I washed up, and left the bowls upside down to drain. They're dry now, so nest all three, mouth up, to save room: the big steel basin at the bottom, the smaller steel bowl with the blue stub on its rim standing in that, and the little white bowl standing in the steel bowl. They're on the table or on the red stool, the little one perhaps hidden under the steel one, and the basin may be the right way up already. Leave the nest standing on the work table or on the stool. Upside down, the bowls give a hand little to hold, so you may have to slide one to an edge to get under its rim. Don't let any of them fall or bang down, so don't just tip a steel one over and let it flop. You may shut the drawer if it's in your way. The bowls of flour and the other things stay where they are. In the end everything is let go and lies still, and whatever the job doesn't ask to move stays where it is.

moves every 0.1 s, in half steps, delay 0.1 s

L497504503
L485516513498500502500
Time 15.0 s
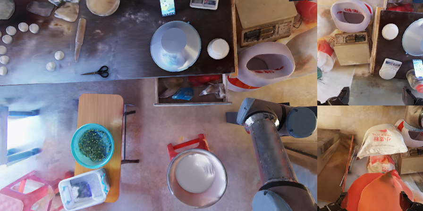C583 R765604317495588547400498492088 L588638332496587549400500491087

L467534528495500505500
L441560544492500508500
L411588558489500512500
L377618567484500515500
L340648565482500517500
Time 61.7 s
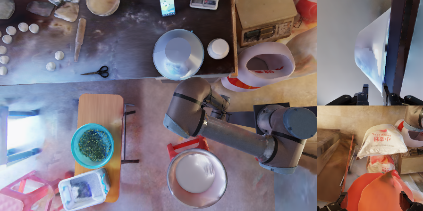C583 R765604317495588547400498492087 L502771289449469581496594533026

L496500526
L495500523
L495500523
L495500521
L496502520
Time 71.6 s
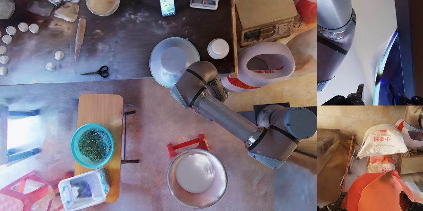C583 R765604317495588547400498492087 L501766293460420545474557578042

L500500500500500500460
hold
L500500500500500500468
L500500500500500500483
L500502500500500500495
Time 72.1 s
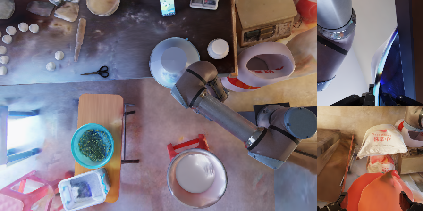C583 R765604317495588547400498492087 L501766293460420545474557578006

L500502500500500498495
L500502500500500498495
hold
hold
hold
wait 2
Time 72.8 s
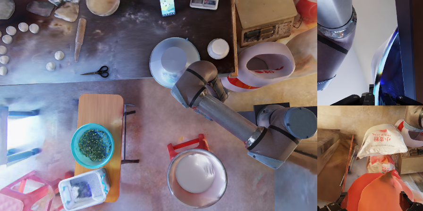C583 R765604317495588547400498492087 L501766293459420545474557578006

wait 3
L500488498
L503478497
L501466494
L501454494
L502448492
L502444490
L502442490
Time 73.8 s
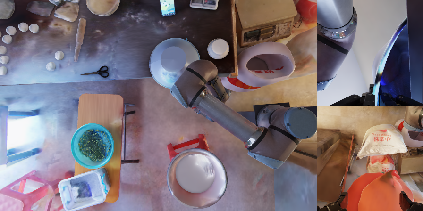C583 R765604317495588547400498492087 L501762292458421546475558577005

L502442490
L495444485498496502495
L490448481496494499495
L485450476492492498495
L481454475491490496495
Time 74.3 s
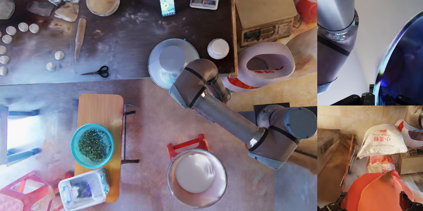C583 R765604317495588547400498492087 L501755290458422546475559576006

L477454473491488496495
L477456473491488496495
L477456473491488496495
L477458473491488496495
L476458470491488496495
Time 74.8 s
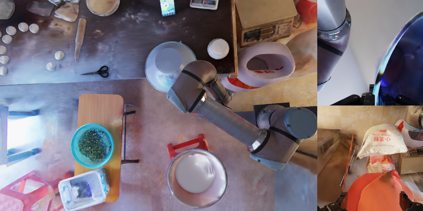C583 R765604317495588547400498492087 L498750287453426548473564572006

L476458470489488495495
L474460468489488495495
L474460468489488495495
L474460468489486495495
L474460468489486495495
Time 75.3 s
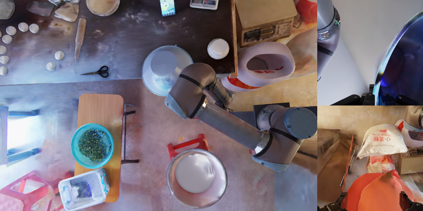C583 R765604317495588547400498492087 L495745282447431550471570565006

L479466475492488498495
L479466475492490498495
L479466473492490498495
L478464471491488496495
L478462469491488496495
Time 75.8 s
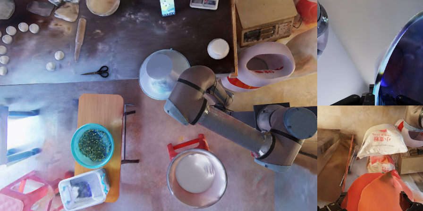C583 R765604317495588547400498492087 L491741279442436550469574559006

L476460468491486496495
L477460466489486495495
L477460466488486497495
L480464471490488498495
L480466471490490498495
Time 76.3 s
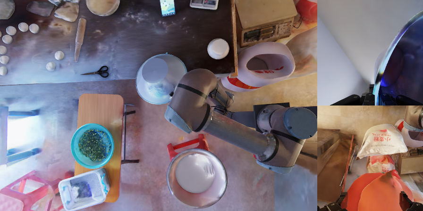C583 R765604317495588547400498492087 L488737274436441550468579553006

L480466469490490498495
L479464467491488496495
L477462464489488495495
L477462464489486495495
L477462464489486495495
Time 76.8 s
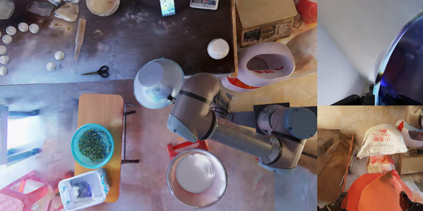C583 R765604317495588547400498492087 L485733269432446549468583546006

L479464465489486495495
L479464465487486495495
L479464463487486495495
L479466463485486495495
L478466460485486493495
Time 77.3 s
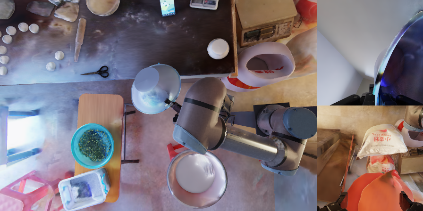C583 R765604317495588547400498492087 L482729264426452548468587538006

L478466460485486493495
L481468463485488493495
L482470461483486492495
L482472459482486490495
L483472457480486489495
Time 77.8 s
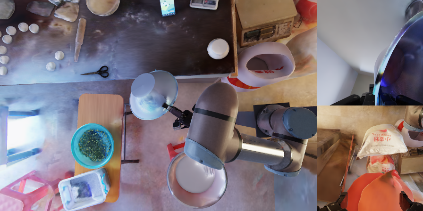C583 R765604317495588547400498492087 L479725259421460546471591528006

L483472457478486487495
L485476464484488490495
L488478463480488487495
L488480461479486485495
L489482457475486482495
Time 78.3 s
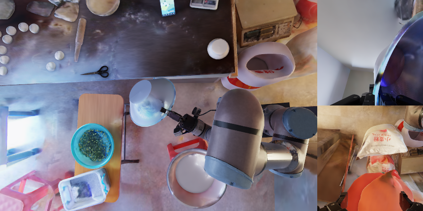C583 R765604317495588547400498492087 L477723253415471544476596517006

L492484461479488485495
L494486460475488482495
L499488459474488480495
L499490457472488479495
L504492454471488475495
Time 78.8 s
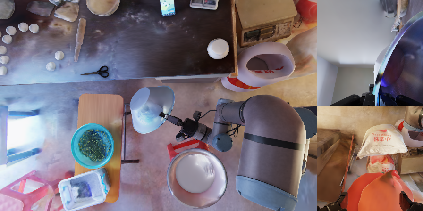C583 R765604317495588547400498492087 L476723247410487541486599503006

L506494452469490475495
L508494455469490475495
L510496453469492473495
L514496456470492471495
L514498456470492471495
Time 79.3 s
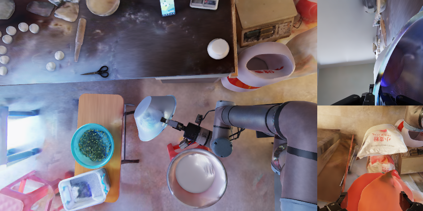C583 R765604317495588547400498492087 L477724241407507537502599486006

L516498456470492471495
L518498455470494471495
L518498455470494471495
L518498455470496471495
L518498455470496471495
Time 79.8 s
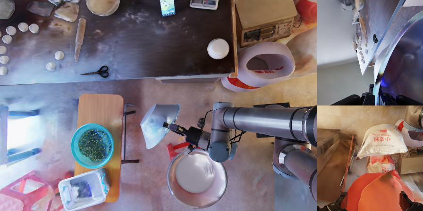C583 R765604317495588547400498492087 L481725234409528531519594471006

L520496455470496471495
L514494464478498479495
L514494464478498479495
L514494464478498477495
L517496461475500474495
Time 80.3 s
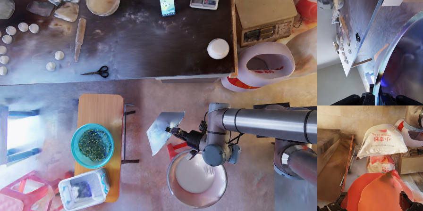C583 R765604317495588547400498492087 L484726229414544525532585459006

L514496466480500479495
L514496464478500479495
L514496462478500479495
L517496461475500476495
L514496464478500479495
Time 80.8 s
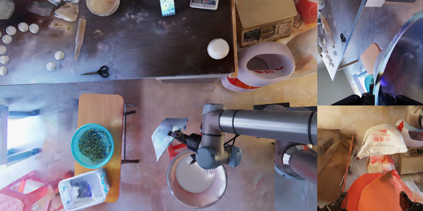C583 R765604317495588547400498492087 L487727223422559519544574449005

L514498462478502479495
L514498462478502479495
L517502459476502478495
L516502463478502479495
L514504462478502481495
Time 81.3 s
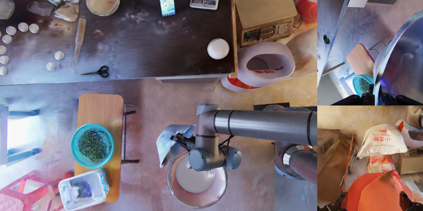C583 R765604317495588547400498492087 L490728218429569512551563441005

L514504466480502481495
L511504468481504484495
L511504470483504484495
L510504472485504486495
L508502473487502487495
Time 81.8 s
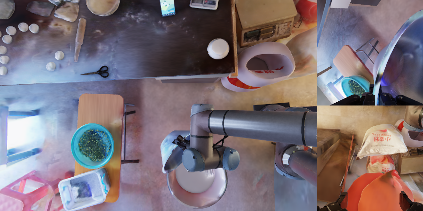C583 R765604317495588547400498492087 L493729213438578505556549433005

L505500479490502492495
L504500480492502492495
L504502482491502494495
L503502484491502494495
L501502484491502494495
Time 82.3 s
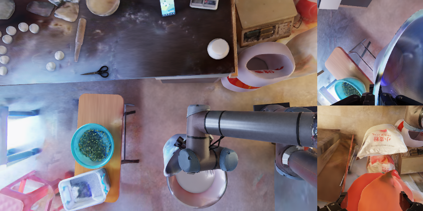C583 R765604317495588547400498492087 L495730210443582501558541430005

L501502486493500494495
L501502486493500496495
L501502488495500497495
L500500490495502497495
L498500489495502497495
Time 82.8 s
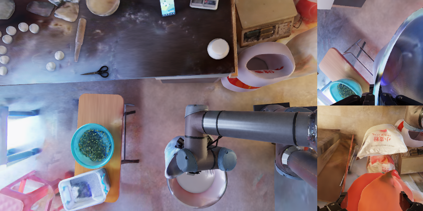C583 R765604317495588547400498492087 L496731208446584498559536428005

L498500491
L498500491497500497495
L498500489496500499495
L498498489496500499495
L500498490496500499495
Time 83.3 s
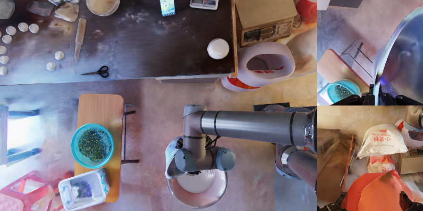C583 R765604317495588547400498492087 L496732207448585497559534427005

L500498492494500499495
L500498492495502497495
L498500491
L497500493
L497500493496500499495
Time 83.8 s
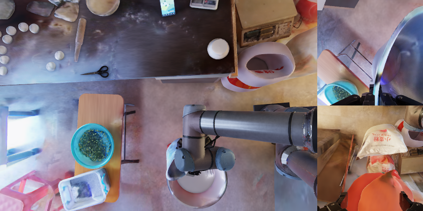C583 R765604317495588547400498492087 L497732206450586495560530426005

L497498493
L497496495
L497496497
L494496499
L494496499
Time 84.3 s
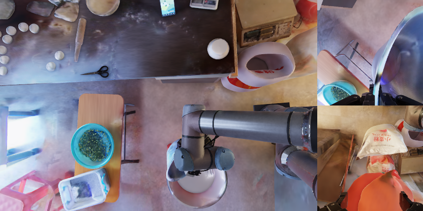C583 R765604317495588547400498492087 L497733205450587493560529425005

L496496499
L496496499
hold
hold
hold
